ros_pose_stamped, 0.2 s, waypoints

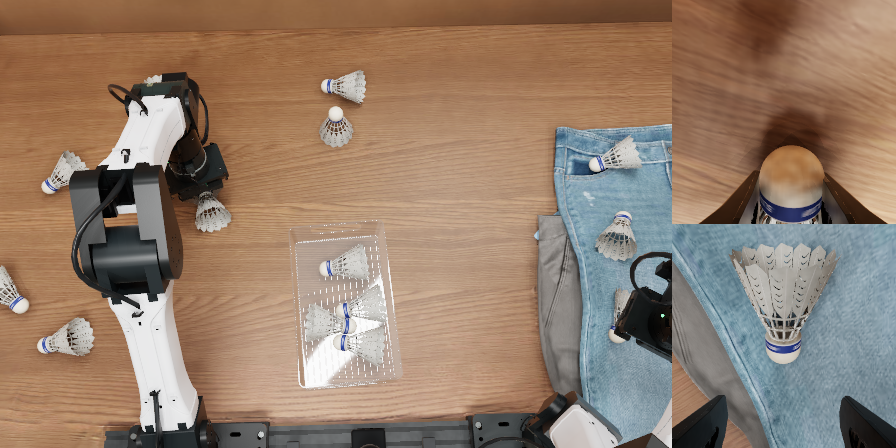R 139 -382 125, 11 -6 -99, -51 -86 -1, 51. L 408 263 17, -16 -4 -99, 36 -93 -2, 28. Camera 18 42 939, 34 0 -94, -3 -100 -1
right_pose: {position: {x: 0.1388, y: -0.3817, z: 0.1248}, orientation: {x: 0.962, y: -0.266, z: 0.063, w: 0.015}}
right_gripper: {position: 0.0511}
left_pose: {position: {x: 0.4078, y: 0.2628, z: 0.0170}, orientation: {x: 0.980, y: 0.181, z: -0.081, w: 0.004}}
left_gripper: {position: 0.0276}

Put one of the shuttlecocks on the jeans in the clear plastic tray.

right_pose: {position: {x: 0.1407, y: -0.3838, z: 0.1168}, orientation: {x: 0.963, y: -0.261, z: 0.064, w: 0.013}}
right_gripper: {position: 0.0517}
left_pose: {position: {x: 0.4078, y: 0.2628, z: 0.0270}, orientation: {x: 0.981, y: 0.178, z: -0.077, w: 0.008}}
left_gripper: {position: 0.0241}
